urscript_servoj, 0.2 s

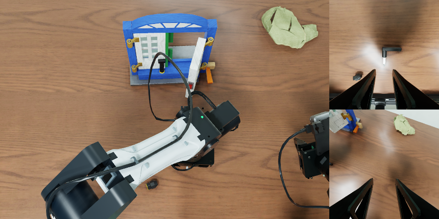R joints -25 47 27 -31 -22 -36, 239 -295 136, 68 9 -72, 25 -96 12, 45. L joints -54 110 75 -54 0 -50, 212 -24 60, 0 0 -100, -5 -100 0, 33. Camera 34 36 901, 34 0 -94, 0 -100 0
servoj([-0.4381, 0.8272, 0.4683, -0.5396, -0.3902, -0.6228]) # right
rq_move(128) # right
servoj([-0.9346, 1.9218, 1.3052, -0.9467, 0.0009, -0.8667]) # left
rq_move(162) # left

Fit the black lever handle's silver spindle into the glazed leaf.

rq_move(126) # right
servoj([-0.9344, 1.9396, 1.2628, -0.8990, 0.0023, -0.8573]) # left
rq_move(160) # left
